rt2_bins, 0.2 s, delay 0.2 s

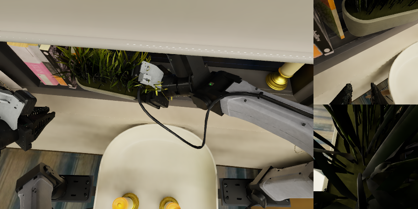R 266 55 188, 21 81 -55, 98 -14 16, 62. L 167 280 228, 67 -47 -57, -58 -82 0, 22. Camera -22 -2 708, 42 1 -91, 2 -100 0

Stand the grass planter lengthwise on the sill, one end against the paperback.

0 143 125 128 124 129 127 126 128 128 128 128 128 128 195
